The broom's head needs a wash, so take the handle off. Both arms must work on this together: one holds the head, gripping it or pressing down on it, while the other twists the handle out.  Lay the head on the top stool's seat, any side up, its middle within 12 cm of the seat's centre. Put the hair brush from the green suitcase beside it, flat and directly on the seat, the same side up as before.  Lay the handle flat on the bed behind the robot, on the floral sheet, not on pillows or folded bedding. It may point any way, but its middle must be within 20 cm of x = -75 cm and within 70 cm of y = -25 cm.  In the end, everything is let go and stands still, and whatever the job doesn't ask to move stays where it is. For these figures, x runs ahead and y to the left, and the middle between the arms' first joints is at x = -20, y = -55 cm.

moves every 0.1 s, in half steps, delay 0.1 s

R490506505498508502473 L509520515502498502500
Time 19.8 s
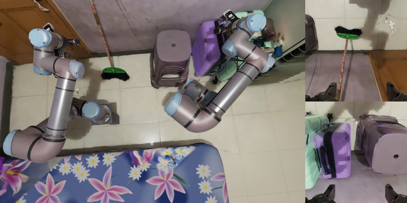C578 R603727405493588547401498490088 L376728385495589545400498491088

R481512508496516504473 L517538531504496504500
R461524515491532507473 L533576559510492505500
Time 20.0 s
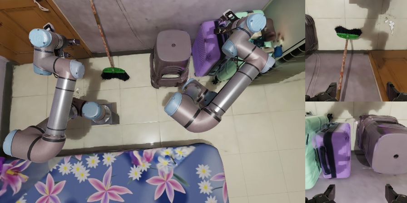C578 R603727405494588547400498491088 L376729386494589545400498491088

R446536523487544509490 L547606584515490509500
R428546530483558512487 L561634605517486511500
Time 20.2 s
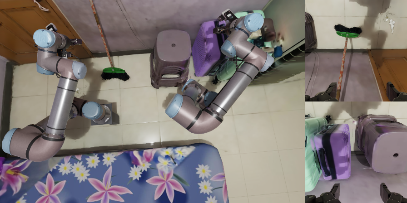C578 R601728406495589546400496496067 L378732389493588546401497490088

R417552535481566514500 L570650618519486512500
R407556538479574516500 L575662626521484512500
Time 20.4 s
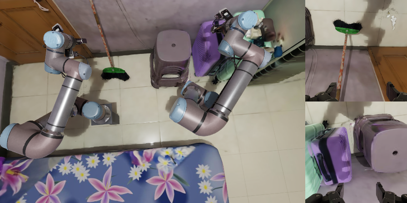C578 R597731408498590543400494507060 L381740395490586549401496487088

R403560538479576516500 L575666628521484514500
R401560541479578516500 L575672624523482514500
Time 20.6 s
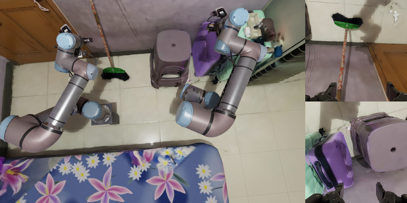C578 R592734410501592539403491523060 L386749403486584552402494484088

R399558541479580516500 L573678620525482514500
R399558541479580516500 L568684613525480516500
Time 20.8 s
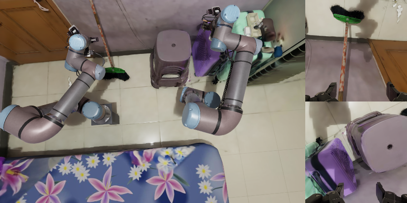C578 R586738412503594534408489538060 L390760411481581556402491480088

R397558541479580516500 L563690605527480516500
R397560541477580516500 L556698592530478518500
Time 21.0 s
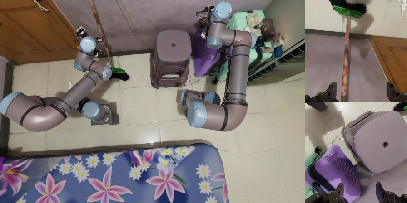C578 R580741415505596529416488554060 L395771418476577559404490475088

R397560539477580516500 L549704582532476519500
R397562539477580516500 L538712563534474519500
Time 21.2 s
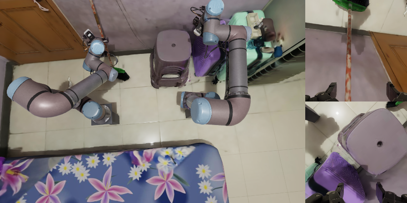C578 R574745417506597524427488567060 L398782425471573562405488470088

R397560539477580516500 L528716548536474521500
R397560539477580516500 L519720529536472523500
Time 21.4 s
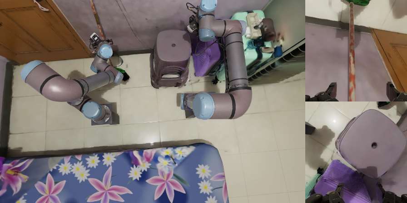C578 R568749419506598518440489579060 L401795429465567565408486464088

R397560539477580516500 L511724515538472523500
R405556536479574514500 L504712504536474523500
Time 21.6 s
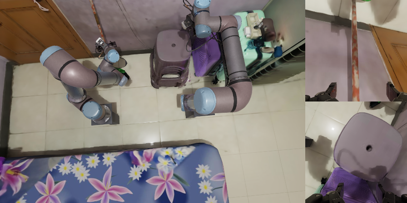C578 R562752422506599512454492589060 L403808432458560568411485458088

R411552534479568514500 L502698498534476521500
R428542528483554512500 L500660496530480518500
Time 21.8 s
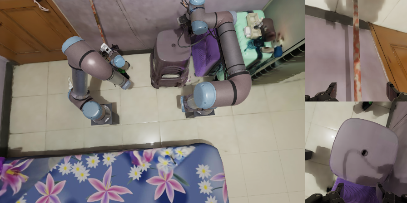C578 R556756424504600507469495595060 L403822433451553569414484452088

R444534521487544509500 L500628496523484514500
R461522515493528507500 L498586498517490509500
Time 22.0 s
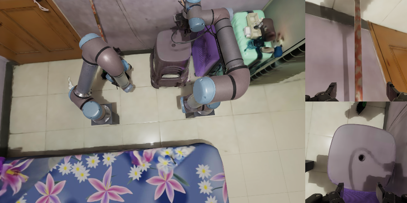C578 R551758426502600503481498598060 L403832432446546570417484447088

R477514508494518503500 L500552498510494505500
R486506505498510502500 L500528500504496502500
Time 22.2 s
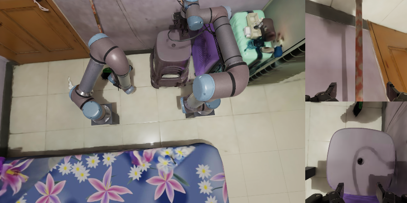C578 R549760427501600501488499599060 L403838432443542570419484444088

R492504503 L500514500
R496502502 L500506500
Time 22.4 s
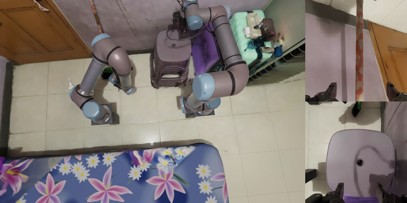C578 R548761427500600500491500600060 L403840432442541571419484443088

hold
hold
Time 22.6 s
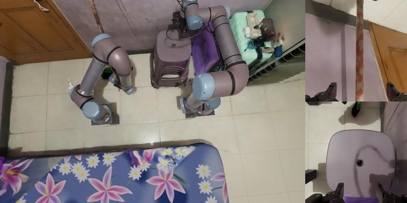C578 R548761427500600500492500600060 L403840432442541570420484443088

hold
hold
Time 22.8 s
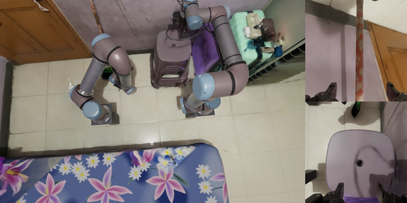C578 R547761427500600500492500600060 L403841432442541570420484443088

hold
L484512521500500500474
L467524541500500500474
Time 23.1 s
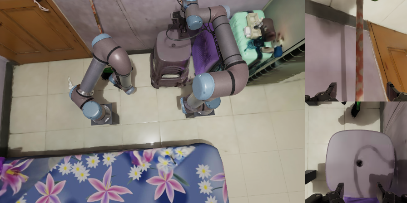C578 R547761427500600500492500600060 L403841432442541570420484443088

L451536560500500500474
L440546573
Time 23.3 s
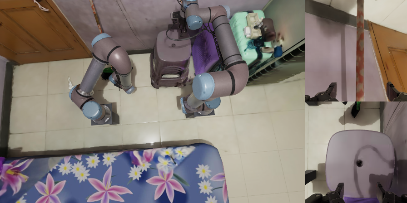C578 R547761427500600500492500600060 L402842434442541570420485443082

L442542567500500502487
L449538559
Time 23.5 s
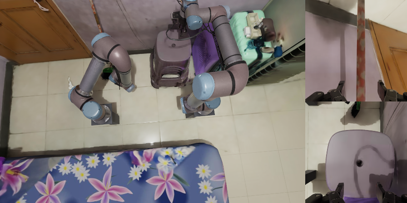C578 R547761427500600500492500600060 L399844439442541570420485442061

L463526539
L476516524
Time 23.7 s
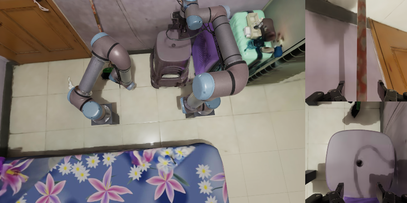C578 R547761427500600500492500600060 L395846442442541570420484442061

L487510513
L493506507
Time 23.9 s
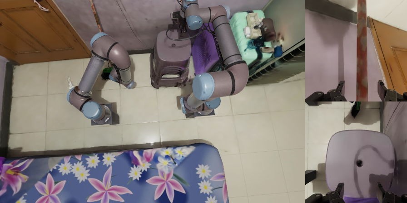C578 R547761427500600500492500600060 L394848444442541570420484442062

L496504502
hold
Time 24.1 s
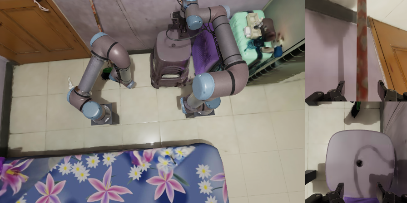C578 R547761427500600500492500600060 L393848445442541570420484442062

hold
hold
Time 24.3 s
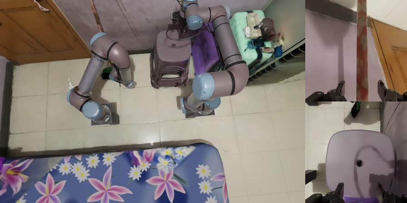C578 R547761427500600500492500600060 L393848445442541570420484442062

L498502500500500500460
L498502500500500500460
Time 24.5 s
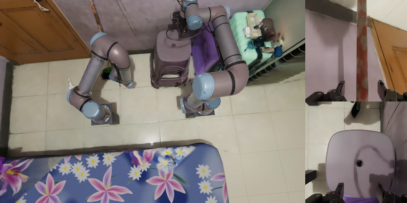C578 R547761427500600500492500600060 L393848445442541570420484442062

L500500500500500500460
hold
